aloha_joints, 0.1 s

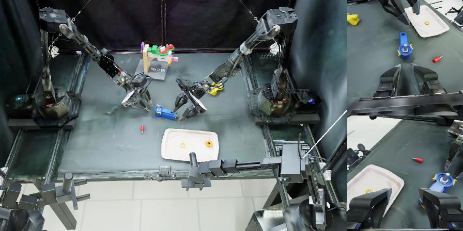R joints -3 7 50 -54 -30 37, -70 -60 75, -38 72 -58, 91 42 -8, 49. L joints 18 15 48 71 -34 -35, 16 73 30, -34 -68 -65, -90 44 2, 28. Camera -883 -16 1017, 65 -2 -76, -2 -100 0
[0.314, 0.257, 0.845, 1.235, -0.597, -0.612, 0.47, -0.047, 0.117, 0.875, -0.938, -0.523, 0.641, 0.82]

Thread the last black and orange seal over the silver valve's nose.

[0.314, 0.257, 0.845, 1.235, -0.597, -0.612, 0.49, 0.099, 0.018, 0.930, -0.804, -0.279, 0.700, 0.83]
